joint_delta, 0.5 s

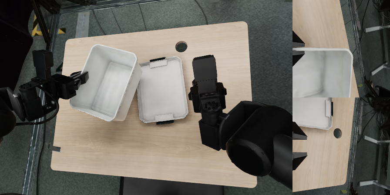R joints 2 -62 45 -129 -70 18 -50, 330 -192 190, 67 10 -74, 16 -99 0, 22. L joints 17 37 -6 -128 49 57 18, 358 212 181, 59 -23 -77, -29 -96 7, 7. Camera 150 -199 811, 20 27 -94, 6 -96 -26

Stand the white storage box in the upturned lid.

R501499502499494497500501 L505305419471451518701493
